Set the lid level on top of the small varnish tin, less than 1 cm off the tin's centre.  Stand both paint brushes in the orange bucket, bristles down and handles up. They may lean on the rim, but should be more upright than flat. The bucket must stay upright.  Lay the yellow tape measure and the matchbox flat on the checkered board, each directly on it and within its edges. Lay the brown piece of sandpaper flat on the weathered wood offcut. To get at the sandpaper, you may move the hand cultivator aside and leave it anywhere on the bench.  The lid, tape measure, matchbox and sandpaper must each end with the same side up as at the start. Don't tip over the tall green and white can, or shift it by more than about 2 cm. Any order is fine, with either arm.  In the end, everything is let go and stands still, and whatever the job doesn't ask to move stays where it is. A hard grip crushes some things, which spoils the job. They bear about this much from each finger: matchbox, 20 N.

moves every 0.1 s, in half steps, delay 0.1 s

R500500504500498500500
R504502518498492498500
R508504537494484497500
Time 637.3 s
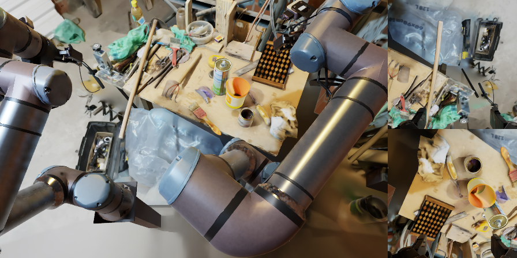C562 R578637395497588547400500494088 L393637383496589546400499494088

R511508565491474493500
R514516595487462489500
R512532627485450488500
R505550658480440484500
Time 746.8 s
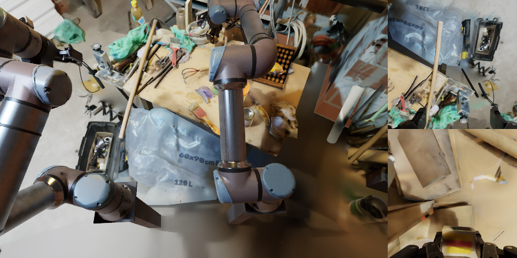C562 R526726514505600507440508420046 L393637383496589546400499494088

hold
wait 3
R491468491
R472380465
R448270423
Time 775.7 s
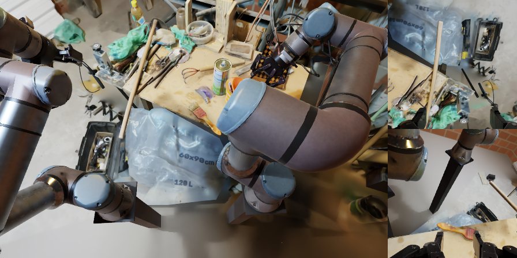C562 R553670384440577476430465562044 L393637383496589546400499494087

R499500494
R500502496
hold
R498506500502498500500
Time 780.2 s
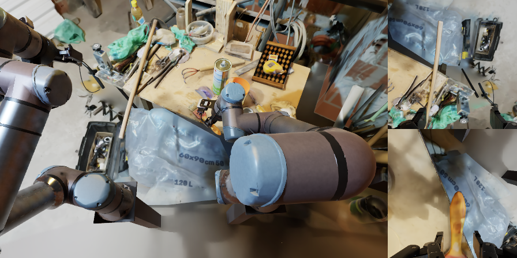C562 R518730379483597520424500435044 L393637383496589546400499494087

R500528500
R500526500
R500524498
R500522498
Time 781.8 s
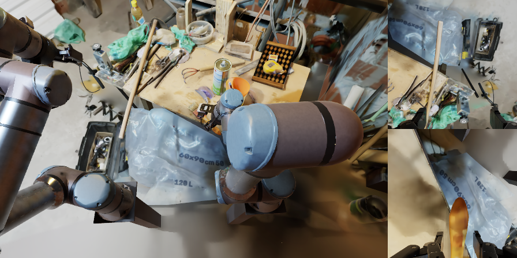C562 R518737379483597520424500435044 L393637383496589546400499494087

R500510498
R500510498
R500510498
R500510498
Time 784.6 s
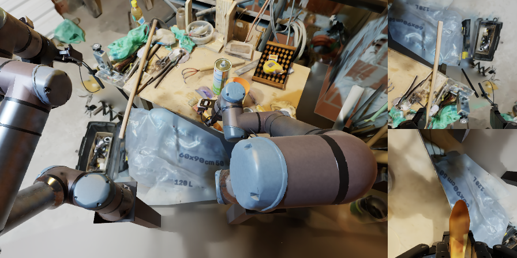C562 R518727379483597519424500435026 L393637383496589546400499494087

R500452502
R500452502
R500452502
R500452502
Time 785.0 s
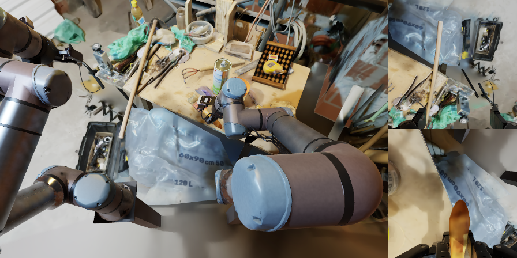C562 R518721379483597519424500435026 L393637383496589546400499494087

R500452502
R500450502
R500450502
R500450502
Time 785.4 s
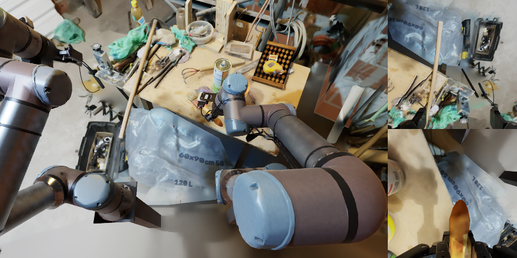C562 R518716379483597519424500435026 L393637383496589546400499494087

R500452502
R500452502
R500452502
R500462502
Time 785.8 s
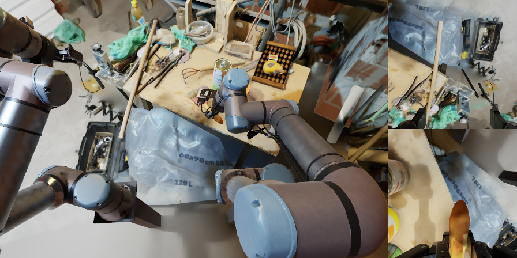C562 R518710379483597519424500435026 L393637383496589546400499494087

R500472502
R500484502
R500490502
R500494502
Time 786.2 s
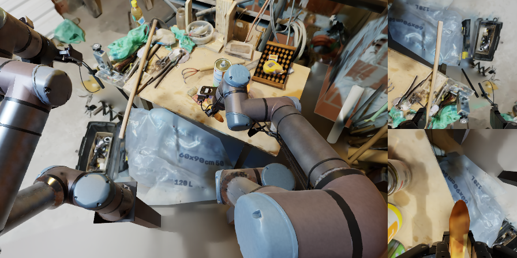C562 R518707379483597519424500435026 L393637383496589546400499494087

hold
hold
hold
hold
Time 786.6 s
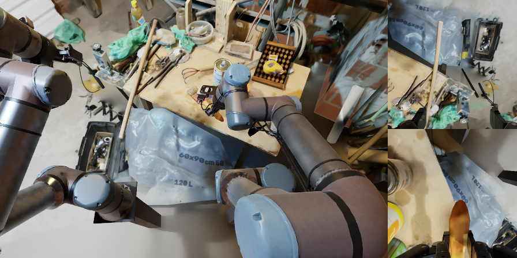C562 R518707379483597520424500435026 L393637383496589546400499494087

hold
hold
R500504500
R502504500
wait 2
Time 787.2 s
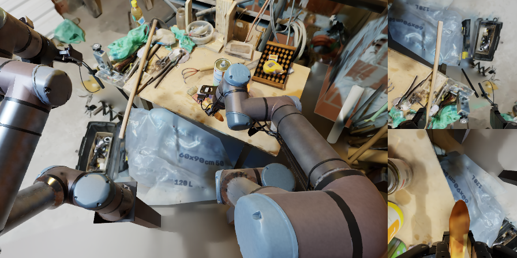C562 R518707379483597520424500435026 L393637383496589546400499494087

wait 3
R498498500498502500490
R497492506494504503490
R496484515490508505490
R493470525483512508490
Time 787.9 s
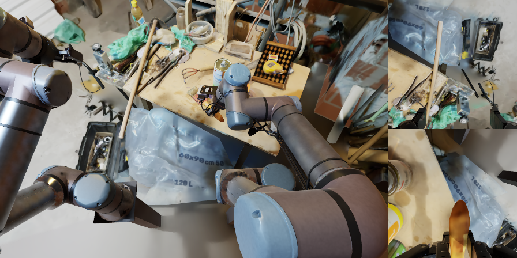C562 R518707379483597518423498436026 L393637383496589546400499494087

R490458535477518512490
R489446543469524515490
R487432552462530518490
R486420560456534521490
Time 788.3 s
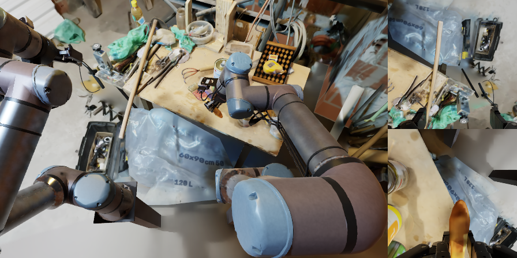C562 R517702383479597509419488442026 L393637383496589546400499494087

R487408566450540521490
R487396570446544524490
R490386572442548524490
R492376575438552525490
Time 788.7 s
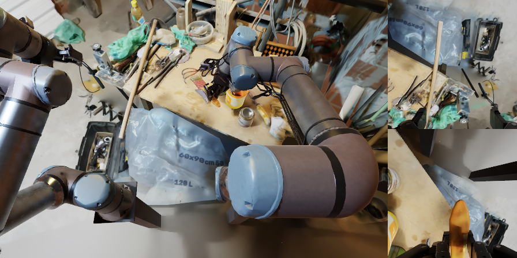C562 R515691391470595493413470461026 L393637383496589546400499494087

R494368575434554523490
R496360577432556523490
R498356577432556523490
R502354576432556521490
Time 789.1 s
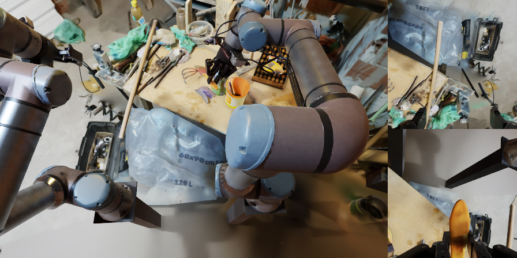C562 R515675400457587476411454492026 L393637383496589546400499494087

R504356576434554521490
R506360574436552519490
R507366570437550517490
R509374565441548516490
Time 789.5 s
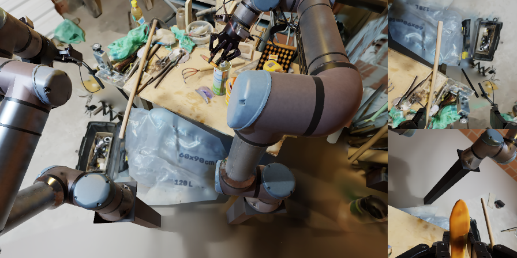C562 R515657410442573464419449528026 L393637383496589546400499494087

R510386559445544514490
R512398553451538511490
R511414547459532510490
R510432537467526508490
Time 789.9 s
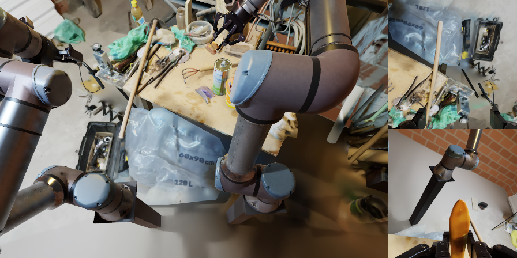C562 R516644416432561460428454552026 L393637383496589546400499494087

R507450527477518507490
R506468517484512504490
R503482512490506501490
R503490506
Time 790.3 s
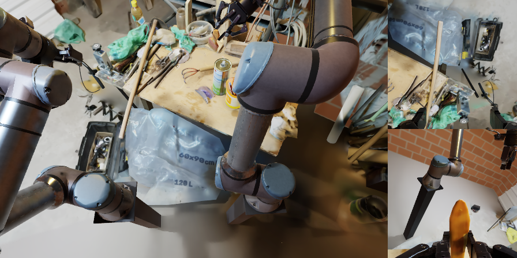C562 R517640418429557459432457559026 L393637383496589546400499494087

R500496504
hold
hold
R518504500492506503490
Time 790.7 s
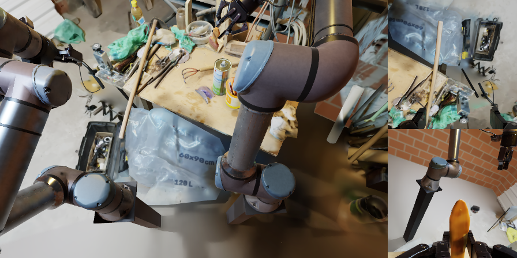C562 R517639419428557459432458560026 L393637383496589546400499494087

R564516493473522507490
R621528481443544516490
R672536470416566527490
R703532460399578537490
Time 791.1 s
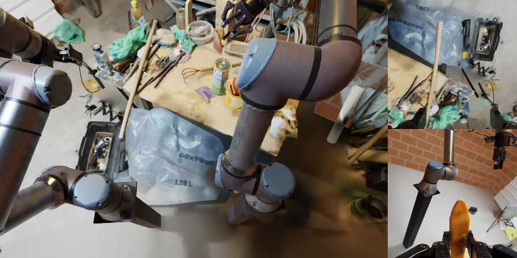C562 R529642417420545461445468577026 L393637383496589546400499494087

R701520457398580543490
R667510462414566539490
R614502474441546528490
R569500483464528520490
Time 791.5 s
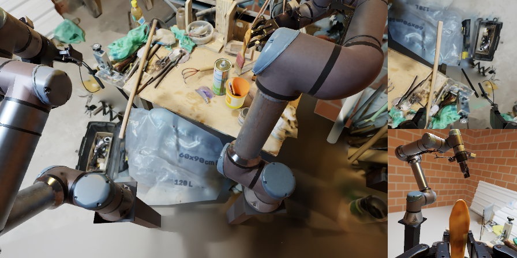C562 R550643413405519474473494596026 L393637383496589546400499494087

R535500490481514510490
R516500496490508505490
R506502497
hold
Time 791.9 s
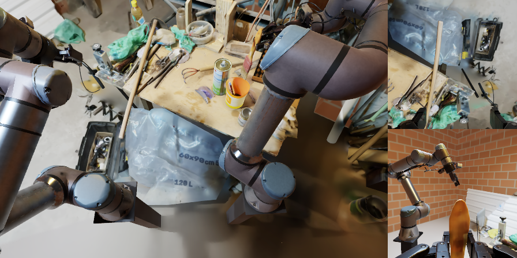C562 R553643412404514478477499597026 L393637383496589546400499494087

hold
hold
hold
hold
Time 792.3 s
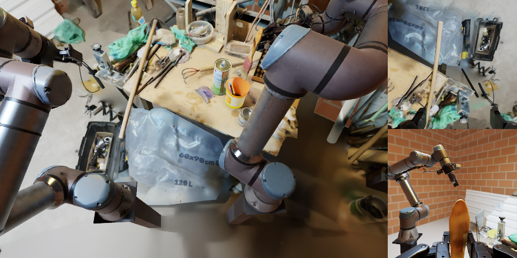C562 R553644412403514478478500598026 L393637383496589546400499494087

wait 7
R507522507
R516586520
R526670535
R528752539
R523720532
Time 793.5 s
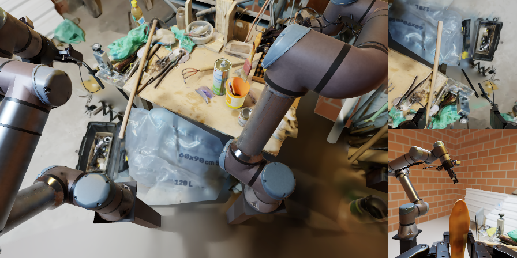C562 R556660416404515478478499597026 L393637383496589546400499494087

R516750522500500502490
R507744509
R500714502
R498656496
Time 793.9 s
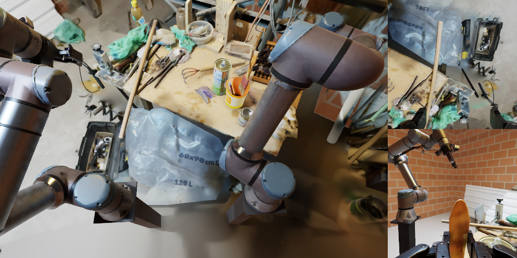C562 R557688418404514478478498597026 L393637383496589546400499494087

R495598494
R498554496
R498528496
R498514498
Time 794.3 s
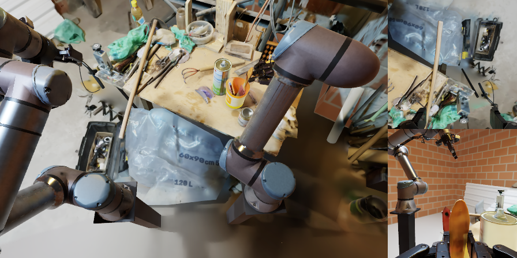C562 R557697417404514478477498597026 L393637383496589546400499494087

R498506498
hold
hold
hold
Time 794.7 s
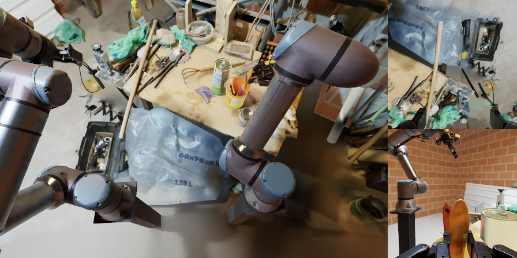C562 R557697417403514478478499597026 L393637383496589546400499494087

R500496500
R500496500
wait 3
R502498502502500500514
R502498502502500500507
R502500502502500500507
R502500500502500500507
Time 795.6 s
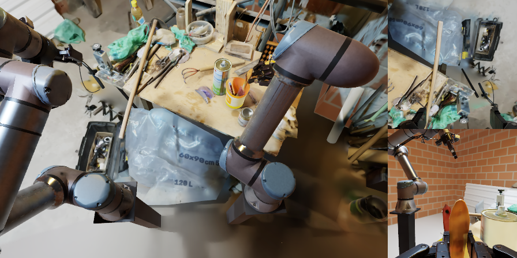C562 R557697417403514478478498597027 L393637383496589546400499494087

R508494501500500500506
R517486504
R525478505
R529472505
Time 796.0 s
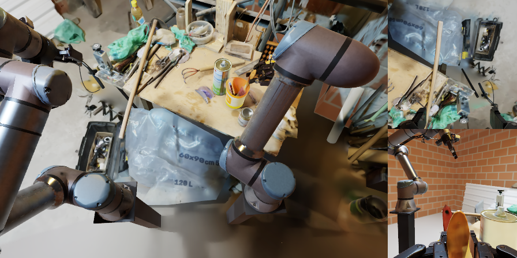C562 R558696418403514478478498597033 L393637383496589546400499494087

R531470507
R533470507
R533470507
R533470507
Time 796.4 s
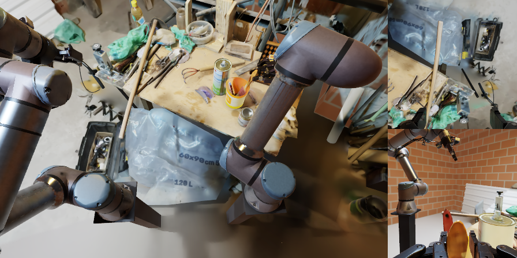C562 R561692419403514478478498597033 L393637383496589546400499494087

R533470507
R533470507
R533470507
R535470506
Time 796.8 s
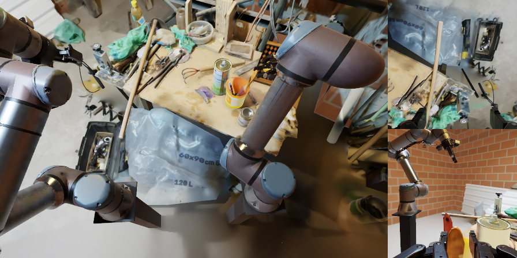C562 R565688419403514478478498597033 L393637383496589546400499494087

R535470506
R535470506
R535470506
R533470507
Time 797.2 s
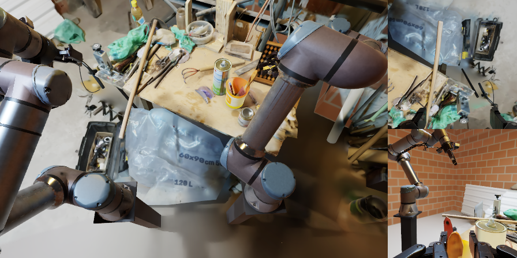C562 R570684420403514478478498597033 L393637383496589546400499494087

R525478505
R518486502
R510494501
R506498499
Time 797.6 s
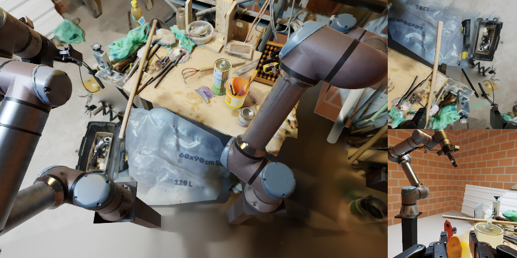C562 R572681421403514478478498597033 L393637383496589546400499494087

hold
hold
hold
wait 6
R500500500500500500540
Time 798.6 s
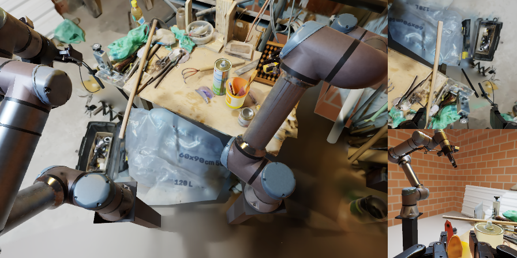C562 R573682421403514478478498597033 L393637383496589546400499494087

R500500500500500500540
R500500500500500500540
R500500500500500500540
R500500500500500500540
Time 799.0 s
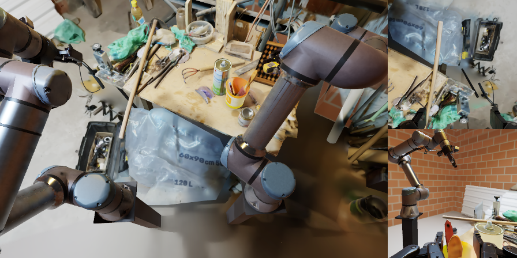C562 R573682421403514478478498597059 L393637383496589546400499494087

R500500500500500500529
R500500500500500500515
R500500500500500500515
R500500500500500500506
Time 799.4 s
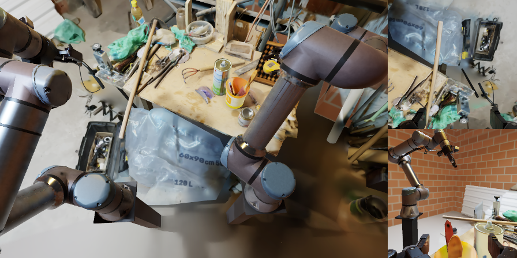C562 R573682421403514478478498597087 L393637383496589546400499494087

hold
hold
hold
hold
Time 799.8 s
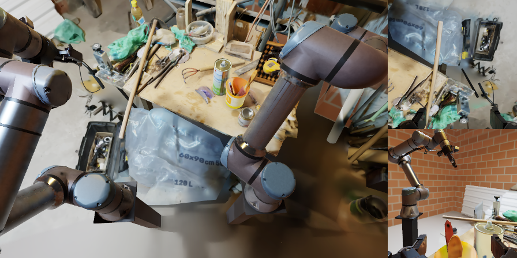C562 R573682421403514478478498597088 L393637383496589546400499494087

hold
hold
hold
hold
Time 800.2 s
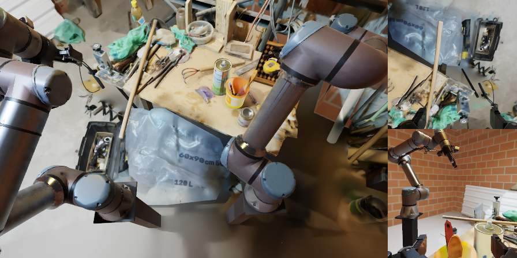C562 R573682421403514478478498597088 L393637383496589546400499494087

hold
hold
hold
hold
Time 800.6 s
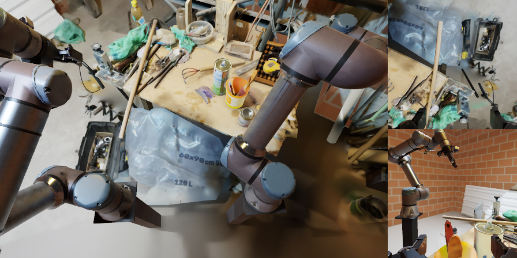C562 R573682421403514478478498597088 L393637383496589546400499494087

hold
hold
hold
hold
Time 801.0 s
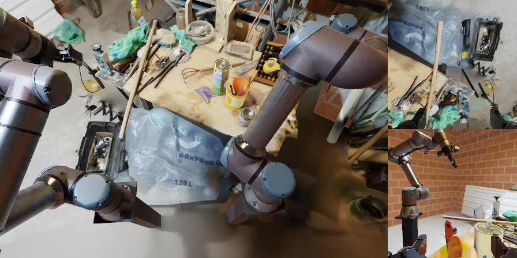C562 R573682421403514478478498597088 L393637383496589546400499494087

done
